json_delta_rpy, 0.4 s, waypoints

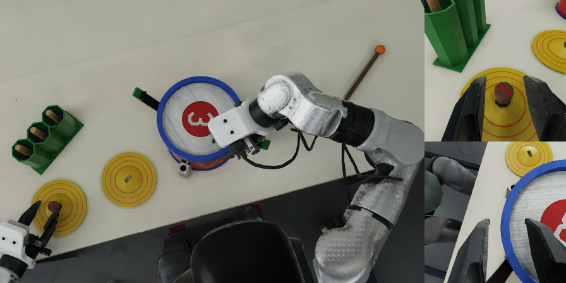R 235 -28 170, -19 61 -77, 96 28 -1, 31. L 219 326 63, 76 -51 -39, -56 -83 1, 33. Camera 86 30 932, 21 -5 -98, -24 -97 0

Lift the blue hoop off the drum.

{"right": {"position": {"x": 0.0, "y": -0.2, "z": -0.1}, "rotation": {"roll": 0.1, "pitch": 0.0, "yaw": 0.0}, "grip": 0.37}, "left": {"position": {"x": 1.6, "y": -0.6, "z": 6.4}, "rotation": {"roll": -0.6, "pitch": -0.6, "yaw": 0.6}, "grip": 0.42}}
